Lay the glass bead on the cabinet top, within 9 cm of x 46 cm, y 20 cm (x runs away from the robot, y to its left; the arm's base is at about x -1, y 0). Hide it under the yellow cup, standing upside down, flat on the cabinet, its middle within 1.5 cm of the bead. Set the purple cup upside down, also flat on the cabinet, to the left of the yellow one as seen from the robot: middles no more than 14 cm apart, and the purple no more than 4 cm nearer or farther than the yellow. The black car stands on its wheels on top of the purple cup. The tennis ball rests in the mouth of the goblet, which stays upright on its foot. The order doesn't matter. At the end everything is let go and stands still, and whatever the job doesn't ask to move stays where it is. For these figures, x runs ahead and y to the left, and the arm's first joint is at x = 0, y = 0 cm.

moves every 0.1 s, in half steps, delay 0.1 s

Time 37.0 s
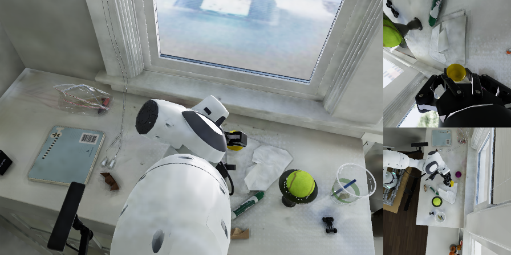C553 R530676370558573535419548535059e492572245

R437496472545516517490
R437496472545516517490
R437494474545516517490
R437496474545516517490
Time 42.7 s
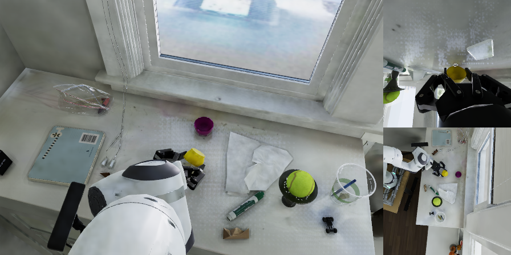C553 R505684361552559562424500565059e486570237

R501502504
R501502504
R499502504
R499502504
R499502504
R499502504
R499502504
R499502504
R499502504
R499502504
R499502504
R500502502
hold
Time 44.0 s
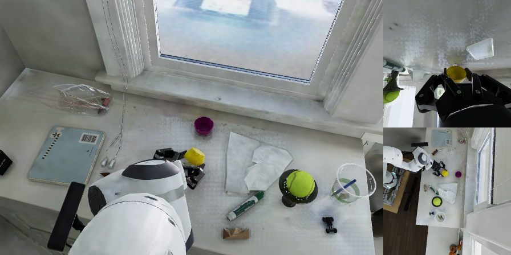C553 R505684361552559562424500565059e486570237

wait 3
R501510494498500500490
R500522490496500503490
R494548477491500506490
R488570465487500508490
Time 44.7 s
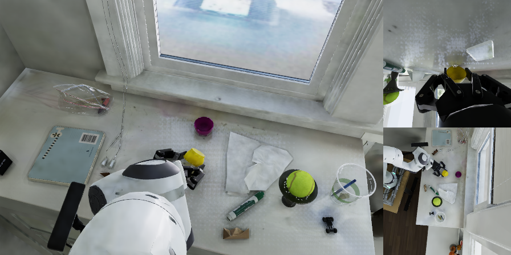C553 R505685361552559561424500565059e487570238

R483590456484500511490
R477608447480500513490
R475610445480500513490
R474612443482500511490
R479602449484500511490
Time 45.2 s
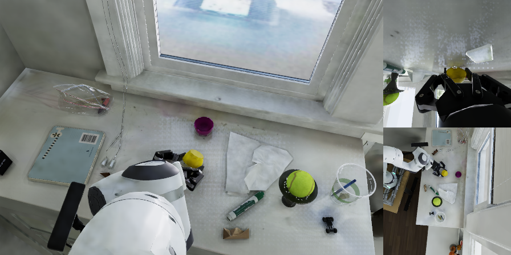C553 R503688360552561560423501564060e487570238

R485586458487502510490
R485584458487500510490
R487582460487500508490
R487580460487500508490
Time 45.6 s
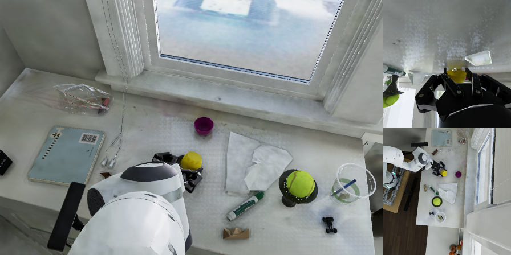C553 R503688360552560561424501565059e487570238

R487580460487500508490
R493558471491500506490
R497536480496500503490
R502520488498500500490
R505502495502500500490
R505502495
R505504495
R505504495
R505504495
R503504495
R503504495
R503504495
R503504495
R503504495
R503504495
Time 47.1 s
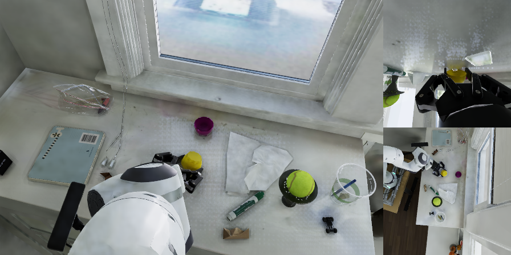C553 R504688360552560561424500564059e487570239

R503504495
R503504495
R502500500500502500521
R503498504500502500521
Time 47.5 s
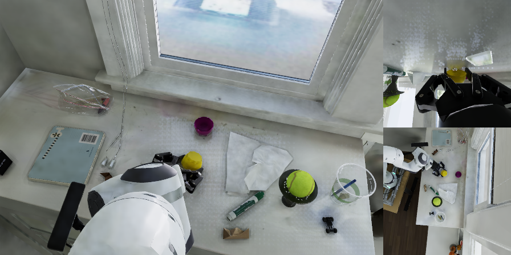C553 R504688360552559561424500564059e487570239

R501498504500502500521
R499496504500500500514
R495466509500502500500
R494436511
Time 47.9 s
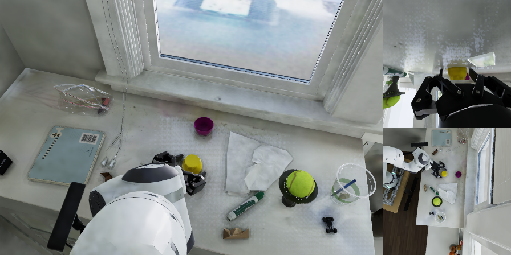C553 R504689360552560561424500565080e487570238

R502412546502512498500
R509392582501520496500
R513412603503522493507
R510446612501520496507
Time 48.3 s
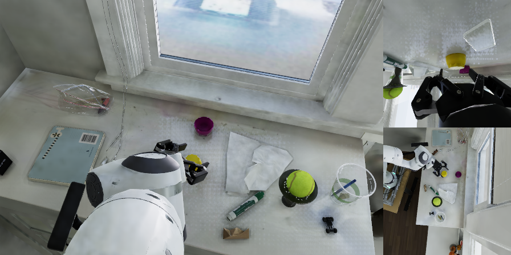C553 R508676367559557557431499572082e487571239

R506482609499518496505
R500504587496514499500
R497508582496512499500
R494504572496512501500
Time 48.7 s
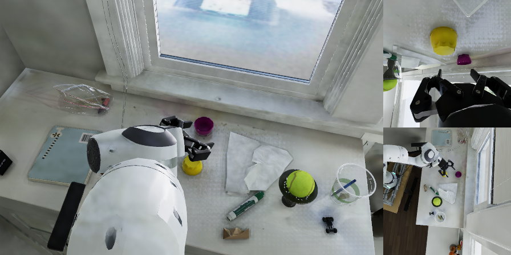C553 R511674378565555553437499578088e489573248

R491496566496510499500
R487494559498508500500
R486494551496508499500
R486494541496506501500
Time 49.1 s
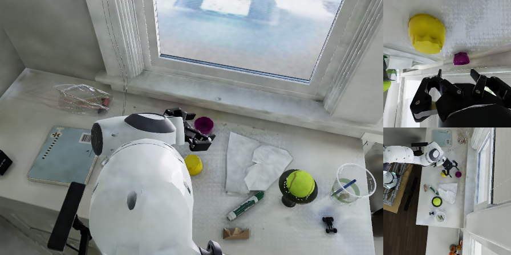C553 R513675386568554550442499581088e490576256

R485498533496504501500
R484500527
R486504525
R488504524496502499500
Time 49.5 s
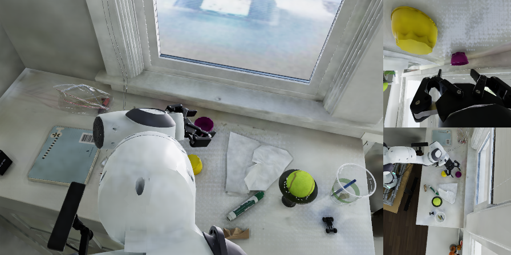C553 R513677388568554549443499582088e491577259

R487502522
R485498521
R483492519
R483488517
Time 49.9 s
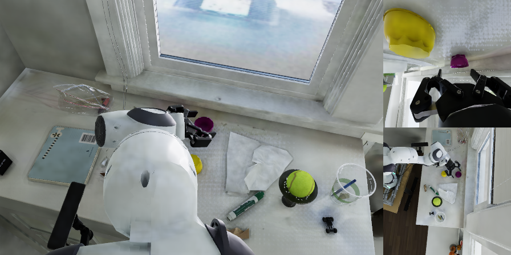C553 R514679389569554548443499582088e491578261

R482486515
R484486515
R486488512
R491494508
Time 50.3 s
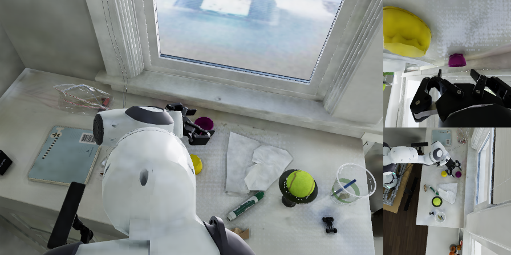C553 R512677391569553549443499582088e491579262

hold
hold
R504502497
R504502497
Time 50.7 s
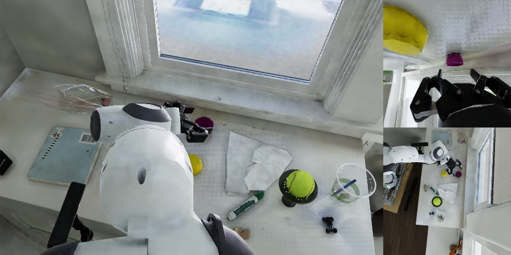C553 R511677391569554548443500582088e491579262

hold
hold
hold
hold
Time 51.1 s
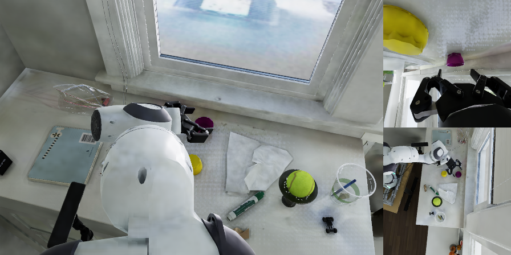C553 R512677391569554547443501582088e491579263

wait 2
R500510500
R502522500
R504534501
R507542505
R505538507
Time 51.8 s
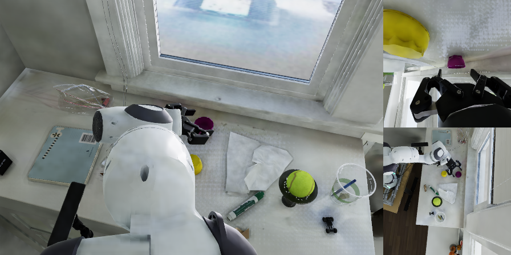C553 R513681390569556546444502583088e491580264

R504528512
R502516514508498501500
R500506514508498501500
R498500514508498501500
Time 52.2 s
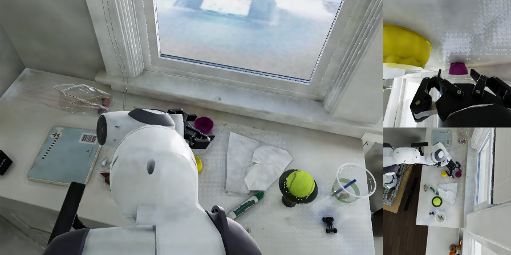C553 R514685390570556545444503583088e492581266

R496498515508498501500
R496498513508498501460
R496498513508498501460
R496500511506498499460
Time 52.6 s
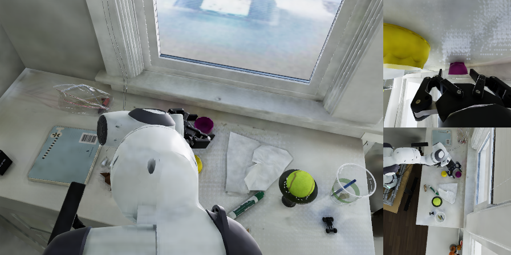C553 R514684391570555546444502583074e492581266

R497500509504498499460
R499500504502498500460
R500502502500500502460
R498478498498498500460
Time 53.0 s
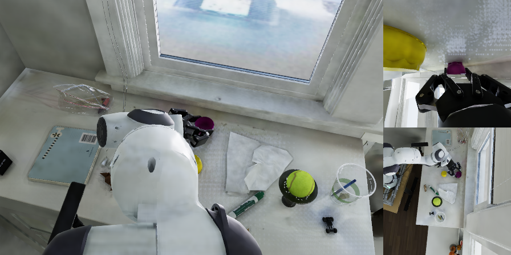C553 R513684392570554547444500583058e492581266

R496456499494496499460
R492452491481490493490
R487454482466484487490
R484462474455482485490
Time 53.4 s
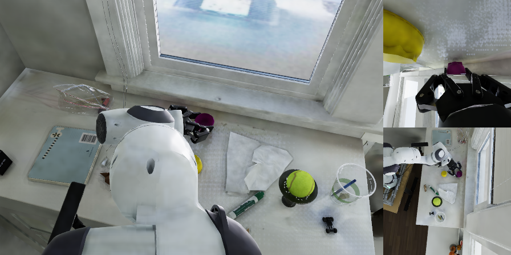C553 R513680393569554547441506580058e492581265

R481470471451480484490
R481474469450480482490
R482476466448480480490
R484476464448482478490
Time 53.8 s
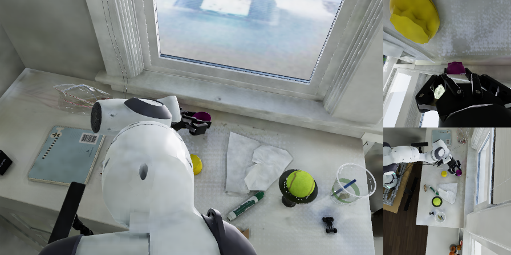C553 R510678392568559543433527569058e491580264

R484474462448482478490
R484474462446482479490
R484474462446480479490
R484474462446480479490
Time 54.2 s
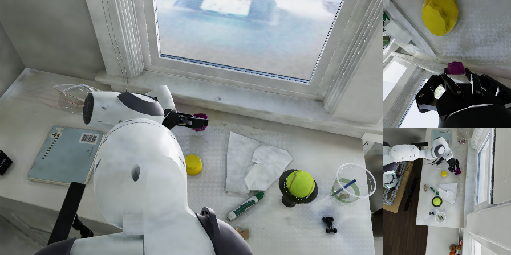C553 R508676389570561537430549553058e490580264

R486476464446480479490
R484478462446482480490
R484482462444482481490
R480486463444482483490
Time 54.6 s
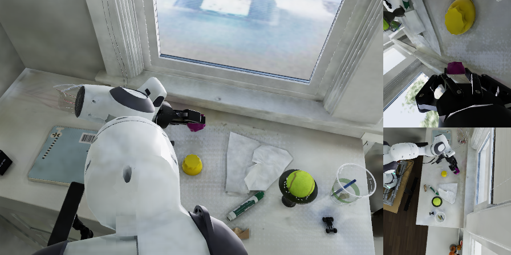C553 R506673387573561531432566532058e489580264

R480490465443480485490
R478494467443480487490
R478496467443480487490
R478498467441482489490
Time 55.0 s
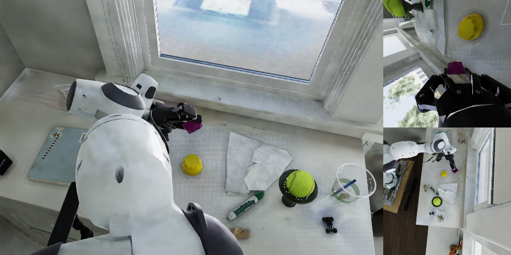C553 R503672384575561525435576507058e488580264

R476498465441482489490
R476498467442482491490
R476498467442480491490
R476498467442480493490
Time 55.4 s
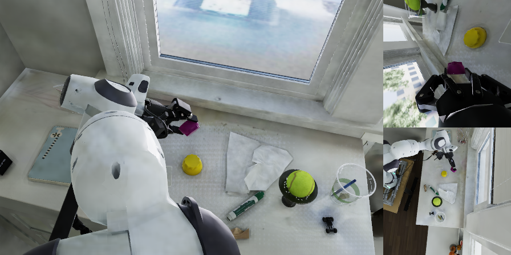C553 R500672381577562518442578478058e487581266

R476498465440480494490
R474498466440482494490
R474500466440482496490
R472502468441482498490
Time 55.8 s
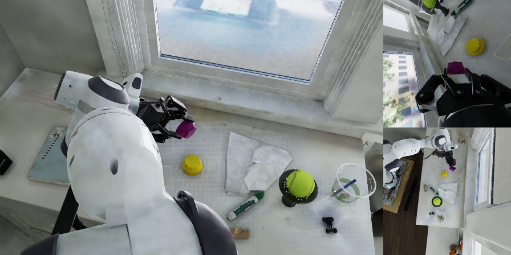C553 R498672379578562512449573455058e486583268

R474504468441480500490
R474504468441480500490
R474504466441480502490
R474504466439482502490
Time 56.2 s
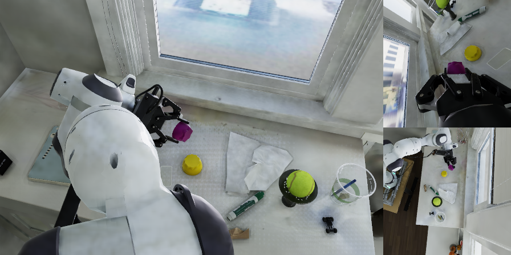C553 R495674376578562505458558430058e485585271

R474504466439482502490
R474506468439482502490
R472506468440482504490
R472506468440482504490
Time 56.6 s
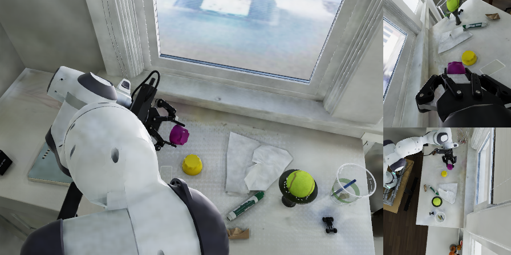C553 R493676374579561499466541415058e484587274

R472504468440482504490
R472502468442482503490
R470502468442482503490
R473508470450486504490
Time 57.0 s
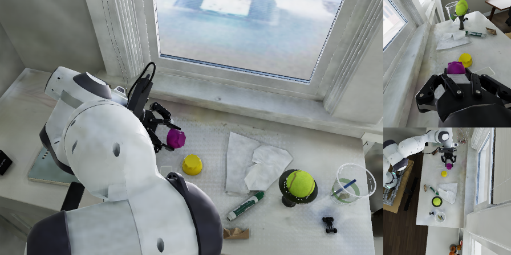C553 R491677372580559492477519404058e483590278

R475514474458490505490
R482522477468496505490
R486526478477498506490
R484532478483502507490
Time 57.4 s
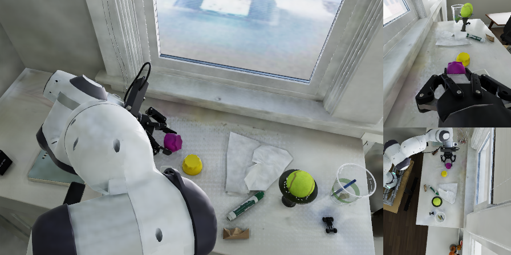C553 R489682371581558489483506402058e482593280

R481536481485502509490
R473544482487502510490
R465560482486502514490
R452574481486502516490
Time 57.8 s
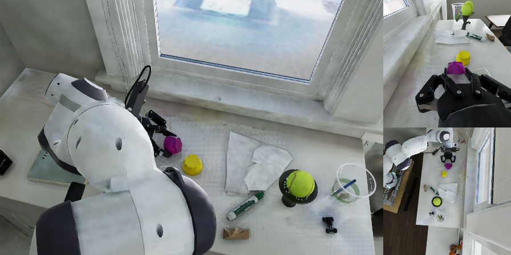C553 R489683371581558488483504402058e482594282

R442588483487500518490
R439590484487502518490
R437592484487502518490
R441590483488502516490
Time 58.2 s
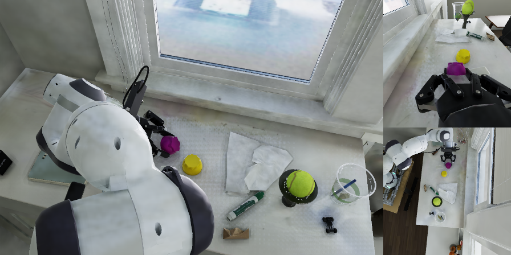C553 R486685371581558489484503401059e481595283

R448582482488504516490
R459570482490506514490
R465558483492506513490
R465558483494506513490
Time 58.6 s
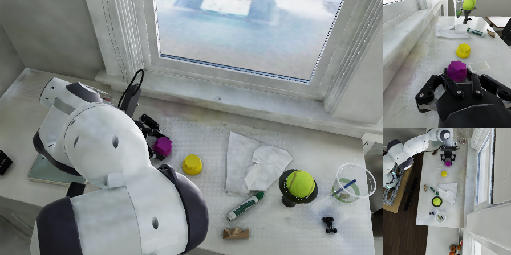C553 R484688371581558488485501401058e480597284

R465558483494506513490
R471544484494506511490
R477530484495506509490
R483518485495506507490
R490506486497506505490
R490506486497506505490
R490506486497506505490
R490506486497506505490
R490506486497506505490
R490506486497506505490
R490506486497506505490
R490506486497506505490
R490506486497506505490
R492502489497506505522
R497498492497506505522
R497498492497506505522
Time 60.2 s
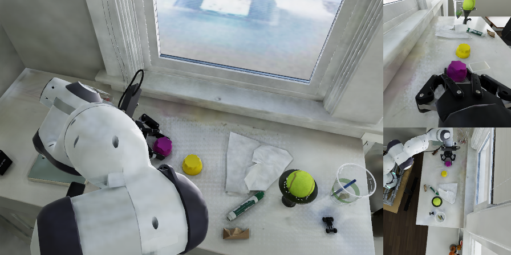C553 R484688371581558488485501401066e480598285

R497498492497506505514
R492468489497506505505
R490440486499508506500
R506422461510512511500
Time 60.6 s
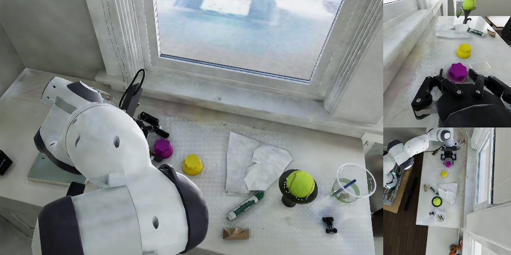C553 R484687373580558488484502401080e481596283

R522412434517518517500
R538416409526520520500
R552430394532520523500
R548450399528516520500
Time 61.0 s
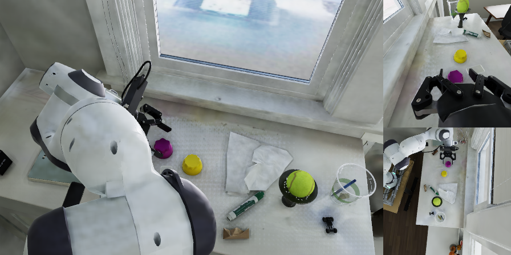C553 R487677368574566489475512404080e483588275

R549460391527516518500
R548466387530518519500
R540472398525516516500
R546470395527518518500
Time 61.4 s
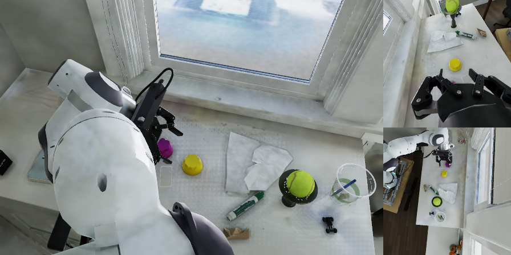C553 R495671358567574494465524409080e485576256

R552470394530520519500
R545476405525518516500
R555476402527520518500
R557478401528522522500
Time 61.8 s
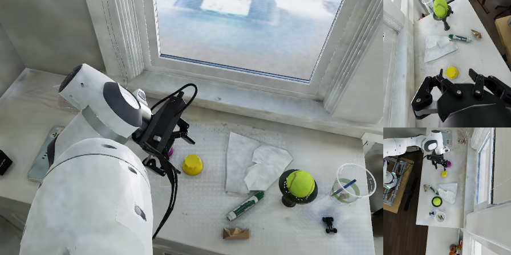C553 R501667350561579498457531416080e484571241

R548484411523520518500
R556486412524522520493
R560490411526524522493
R550496423522520521495
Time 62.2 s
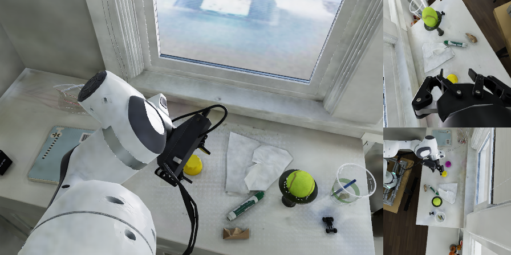C553 R510665342552585503444537426073e482569227

R558496422522520523500
R560498421522522525500
R549500431518516521500
R555498428518518523492
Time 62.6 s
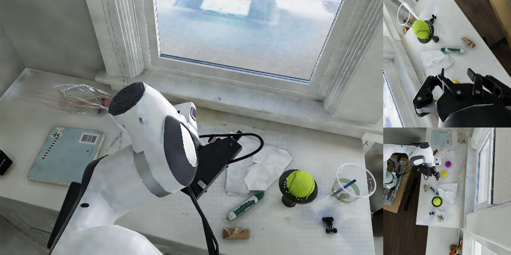C553 R519663335544590508432539438073e481570215

R557498428520520525492
R546500436518516521494
R554500432520516523500
R555500430520518525500
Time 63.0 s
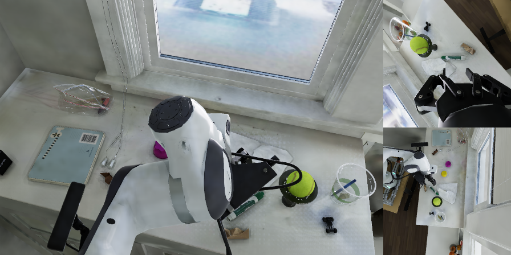C553 R528662328535593512422536449065e481571207

R545502438518516521500
R550500437520518523492
R552500435522518525492
R542500445520514521494
